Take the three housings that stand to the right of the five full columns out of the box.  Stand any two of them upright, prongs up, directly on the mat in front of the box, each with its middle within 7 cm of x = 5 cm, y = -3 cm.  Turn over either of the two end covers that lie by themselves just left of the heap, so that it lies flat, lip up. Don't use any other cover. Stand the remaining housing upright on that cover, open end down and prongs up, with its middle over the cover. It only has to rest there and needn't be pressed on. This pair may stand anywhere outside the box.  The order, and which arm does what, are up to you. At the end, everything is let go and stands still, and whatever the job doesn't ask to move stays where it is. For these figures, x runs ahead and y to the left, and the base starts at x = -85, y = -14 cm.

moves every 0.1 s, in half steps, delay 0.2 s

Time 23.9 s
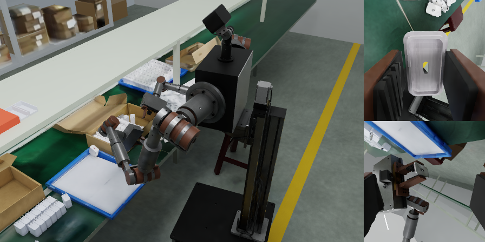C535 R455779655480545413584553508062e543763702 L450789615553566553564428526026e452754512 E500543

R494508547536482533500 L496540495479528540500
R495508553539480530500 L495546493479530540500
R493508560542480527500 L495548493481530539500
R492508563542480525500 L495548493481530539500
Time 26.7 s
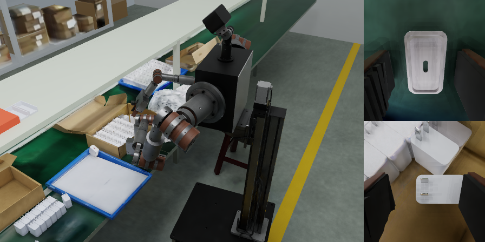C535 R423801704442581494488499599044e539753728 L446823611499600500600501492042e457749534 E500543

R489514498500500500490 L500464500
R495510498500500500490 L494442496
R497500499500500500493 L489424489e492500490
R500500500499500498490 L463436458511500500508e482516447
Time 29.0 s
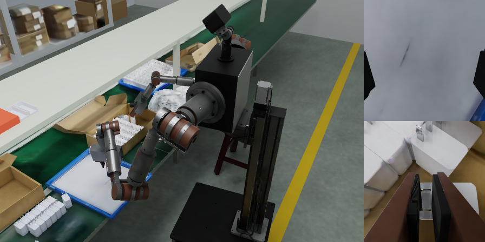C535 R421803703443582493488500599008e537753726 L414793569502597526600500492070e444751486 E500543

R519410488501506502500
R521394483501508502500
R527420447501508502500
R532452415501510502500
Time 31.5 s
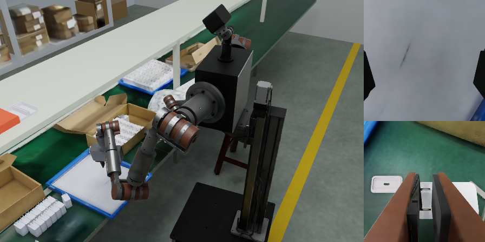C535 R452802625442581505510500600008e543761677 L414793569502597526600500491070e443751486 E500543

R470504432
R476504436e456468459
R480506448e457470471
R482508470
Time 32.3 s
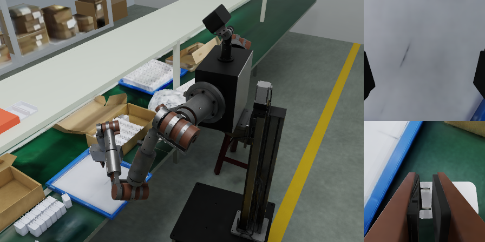C535 R444805608442581505509500600008e533753665 L414793569502597526600500492070e443751486 E500543

R496500501
hold
hold
hold
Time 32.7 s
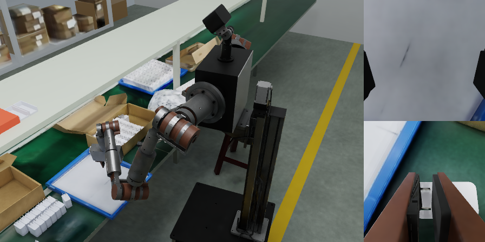C535 R444807607442581505509500600008e531753666 L414793569502597526600500492070e443751486 E500543

R500498500500500500517
R500500500500500500517
R500500500500500500505
hold
hold
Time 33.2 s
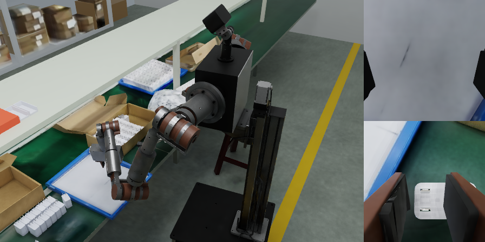C535 R444807607442581505509500600025e531753666 L414793569502597526600500492070e443751486 E500543

hold
R500482500
R500464500
R488450526500504500500
R479440553500508500500e467492538
R471442582501512502510e464492558
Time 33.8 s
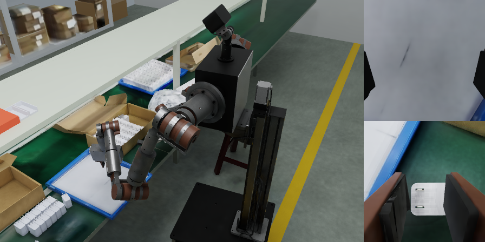C535 R444803609443582506510500599025e530752668 L414793569502597526600500492070e443751486 E500543

R462450602501514502510
R468468613500516500508
R475480619501520502506
R477490620501520502507
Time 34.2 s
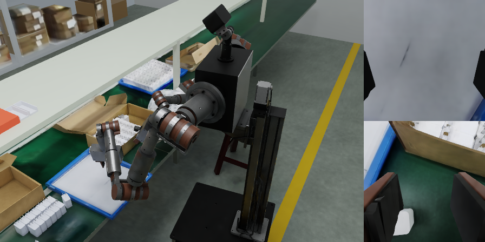C535 R438792627443582511519500598036e525752678 L414793569502597526600500492070e444751486 E500543

R479496619500520500506
R480496623502520499507
R482498620500520500506
R475500621500520500507
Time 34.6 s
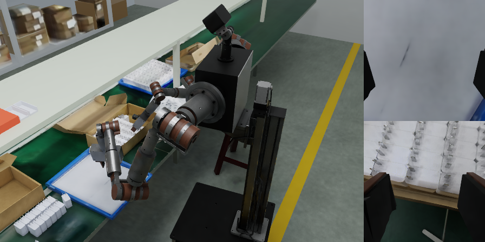C535 R433790652446582520534500594047e524753692 L414793569502597526600500492070e444751486 E500543

R470502618502520499506
R452510610502514499500
R436518601500510500500
R439516587500508500500
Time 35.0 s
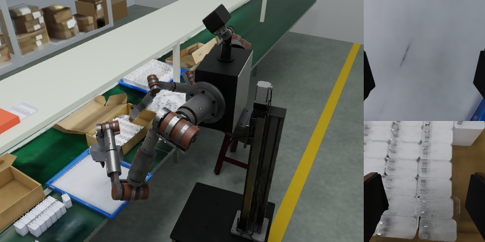C535 R427790677449582527546500589056e523751703 L414793569502597526600500492070e444751486 E500543

R443516575500508500500
R458512552
R474506533
R489504517
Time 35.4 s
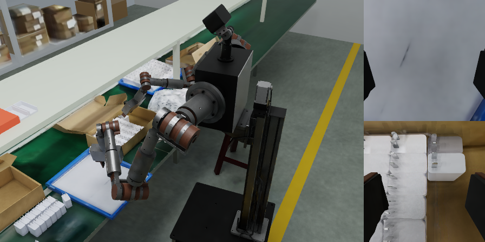C535 R414794695450582530552500586056e519747708 L414793569502597526600500492070e443751486 E500543

R498500505
hold
hold
R493514505500500500487
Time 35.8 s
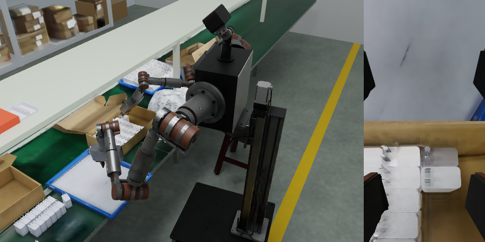C535 R412794698450582530552500585056e517746709 L414793569502597526600500492070e443751486 E500543

R485528512500500500487
R484532515500500500484
R484532515500500500487
R487526511500500500492
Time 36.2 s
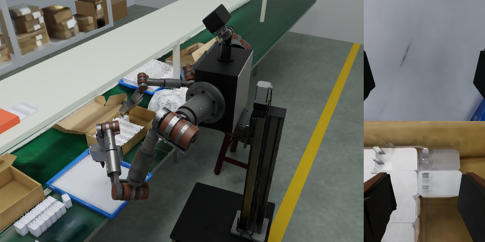C535 R410798700450581530552500585040e517746709 L414793569502597526600500492070e443751486 E500543

R491520510502500499494
R489516506502500499494
R489516506
R495508504
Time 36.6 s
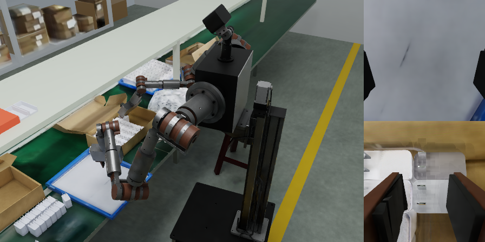C535 R407804702450581531552500585027e516745708 L414793569502597526600500492070e443751486 E500543

hold
R500500500500500500475
R499500498500500500475
R500500500498500501493
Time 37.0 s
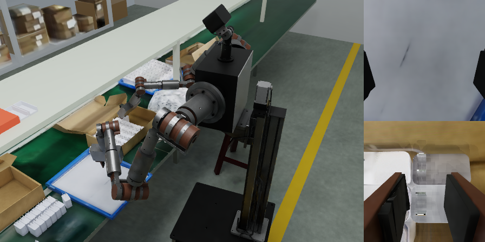C535 R406805703450581531552499585017e515745707 L414793569502597526600500492070e443751486 E500543

R500500500498500501493
R500498500500500500493
hold
hold
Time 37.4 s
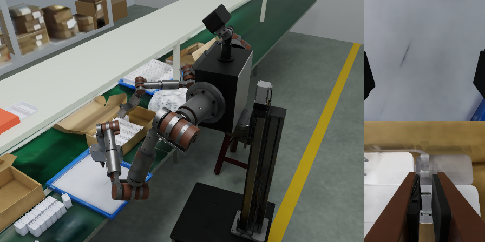C535 R406805703450581530552500586008e515745707 L414793569502597526600500492070e443751486 E500543

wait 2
R506484498
R509466496
R515442494
R521426492500496500493
R525408482500486500493
R532394477501482502493
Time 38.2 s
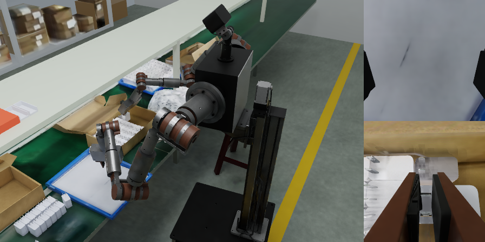C535 R409796702451582530552500586008e516745710 L414793569502597526600500492070e443751486 E500543

R537422445501482502493
R542452413501480502493
R543478394500480500493
R541496388500482500493
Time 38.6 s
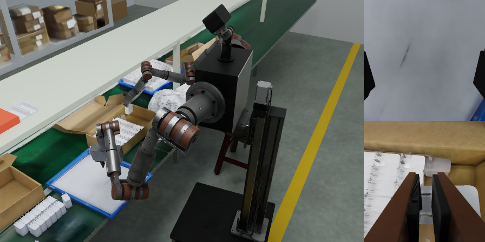C535 R417778693447581524541500591008e517744714 L414793569502597526600500491070e443751486 E500543

R542502386500482500493
R543502383500482500493e512520442
R544502385500482500493e513520439
R545504382500480500493
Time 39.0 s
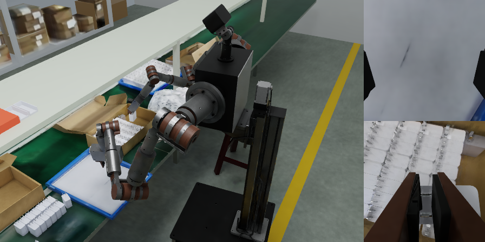C535 R426777669444581517528499596008e519747706 L414793570502597526600500491070e443751486 E500543

R544504385500482500493
R544504385500482500493
R540536397498486501493
R535564412497492499493
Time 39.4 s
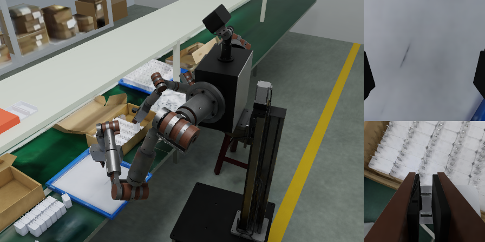C535 R435777644442581509514499599008e521750693 L414793570502597526600500491070e443751486 E500543

R527582441
R515588466
R508582488
R504576499
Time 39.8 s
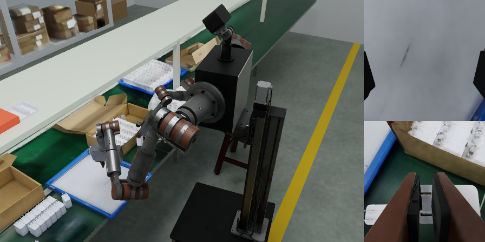C535 R441791627442581504509501600008e526754685 L414793569502597526600500491070e443751486 E500543

R503556501
R503536501
R502524499
R502520499
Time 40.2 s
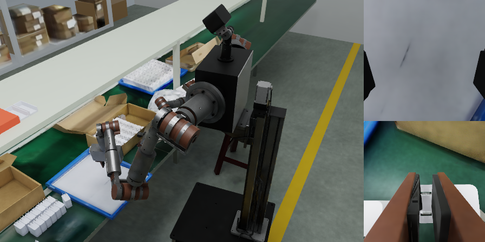C535 R442805627442582505509500600008e531756684 L414793569502597526600500491070e443751486 E500543

R500510500
hold
hold
hold
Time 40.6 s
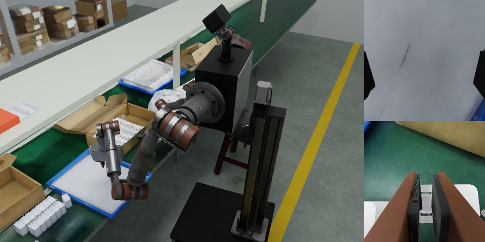C535 R442808627442582505509500600008e531756684 L414793569502597526600500491070e443751486 E500543

R500500500500500500517
R500500500500500500517
R500500500500500500506
hold
hold
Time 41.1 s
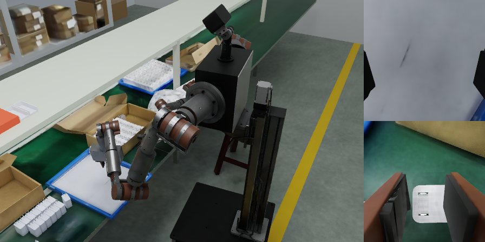C535 R442808627442582505509500600024e531756684 L414793569502597526600500491070e443751486 E500543

hold
R500482500
R500464500
R488446526500504500504
R476432550501508502500
R465436576501514502509
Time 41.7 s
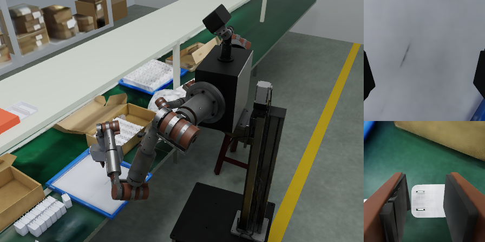C535 R442804628443582505510500600025e530756685 L414793569502597526600500491070e443751486 E500543

R458442593500516500508
R460464609500520500509
R463482617501524502507
R468492619500526500508
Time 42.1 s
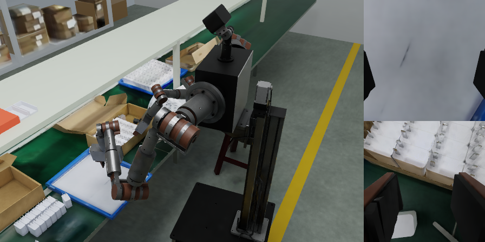C535 R435791645444582512520500598038e525753692 L414793569502597526600500492070e443751486 E500543

R469494616500524500507
R465496616500524500509
R462500619500526500507
R447510608501518502500
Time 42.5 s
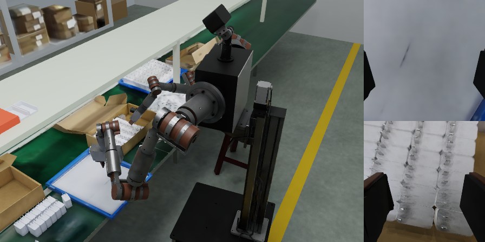C535 R428789670447582522538500593051e523751702 L414793569502597526600500492070e443751486 E500543

R433520598500512500500
R434524585501510497500
R436522574502508499500
R455514549
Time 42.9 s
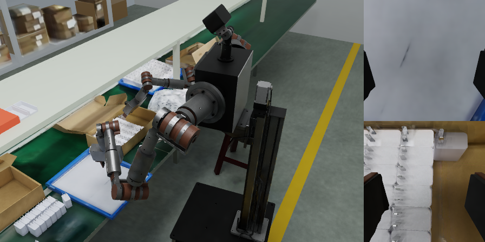C535 R415792692449582528549500587055e519748708 L414793569502597526600500491070e443751486 E500543

R473508532500504500500
R487504516
hold
hold
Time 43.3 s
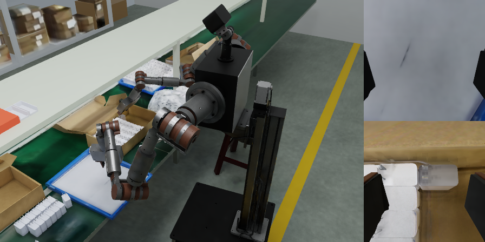C535 R407796702451581531552500585055e514744708 L414793569502597526600500491070e443751486 E500543

hold
hold
R493514505500500500487
R485526510500498500487
R485528510500498500484
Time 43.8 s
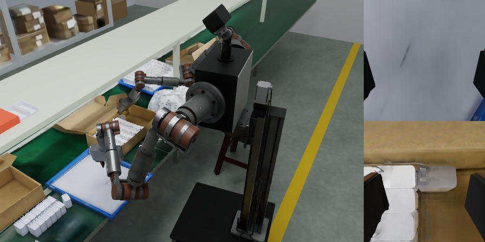C535 R406796703451581531553500585051e514743708 L414793569502597526600500491070e443751486 E500543

R485528510500500500487
R486524509500500500492
R489518506500500500495
R489516506500500500495
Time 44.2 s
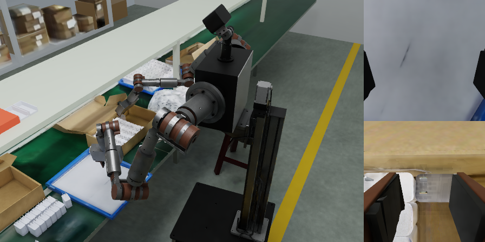C535 R402802705450581530552500586031e512742707 L414793569502597526600500491070e443751486 E500543

R489514506500500500495
R494508502
hold
R500498500500500500475
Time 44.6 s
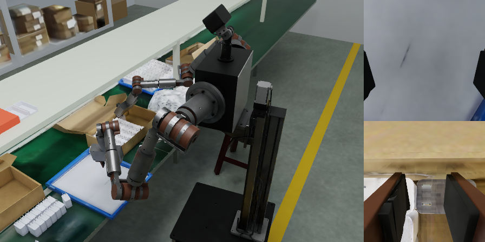C535 R400806705450581530551500586025e511741706 L414793570502597526600500491070e443751486 E500543

R501498502500500500476
R501500502500500500493
R500500500500500500493
R500500500500500500493
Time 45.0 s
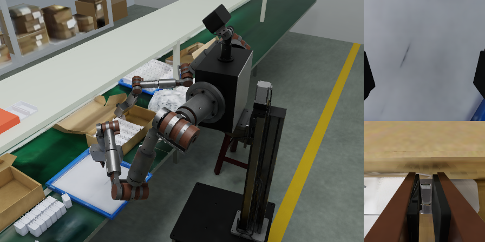C535 R400806705450581530551500586008e511741706 L414793570502597526600500491070e443751486 E500543

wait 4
R504480500
R510464498
R522442490500498500493
R528424485500494500493
R540412476500488500493
R549400466500484500493
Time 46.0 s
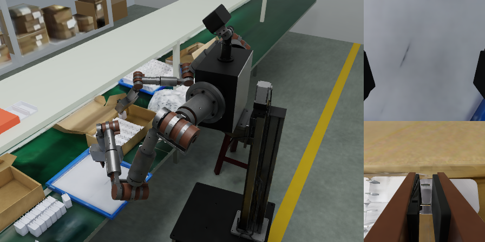C535 R404796704450582529551500586008e513742709 L414793569502597526600500492070e443751486 E500543

R556422438501482502493
R562450415501480502493
R562478399500480500493
R560500394500480500493
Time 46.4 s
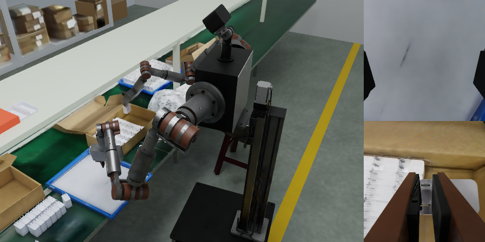C535 R415778695447581524540499592008e516744714 L414793569502597526600500491070e443751486 E500543

R562506388498480501493
R562504388500480500493e523528453
R562504387500480500493e522526445
R561504385497480499493
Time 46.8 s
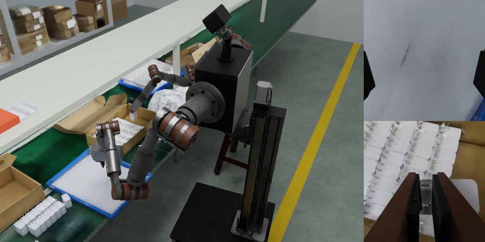C535 R429777672444581516526499597008e521748709 L414793569502597526600500491070e443751486 E500543

R562512387499482498493
R562518387500482500493
R561536391500488500493
R558552399
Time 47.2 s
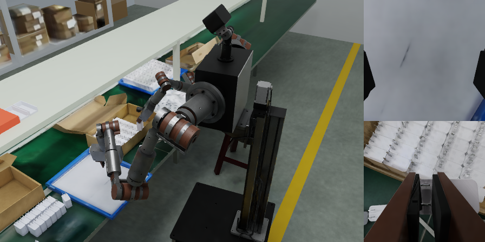C535 R442779648443582508512499599008e525753698 L414793569502597526600500491070e443752486 E500543

R548566418
R536578437
R520582469
R509582490
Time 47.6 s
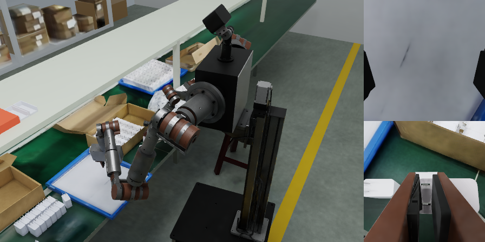C535 R452790628442581506509500600008e532757687 L414793569502597526600500491070e443752486 E500543

R506560498
R504538500
R501526502
R503522501
